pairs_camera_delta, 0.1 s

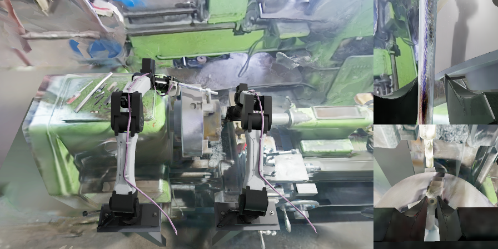R 226 -25 1228, -3 41 91, 1 91 -41, 14. L -36 -188 1090, 89 3 46, -15 96 23, 34. Camera 1089, -2 -53 -85

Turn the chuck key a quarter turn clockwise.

R: position x=+0 y=+0 z=+0 grip=-14 | L: position x=+21 y=+6 z=-10 rotation rx=-0.8 ry=-0.3 rz=+1.2 grip=-1
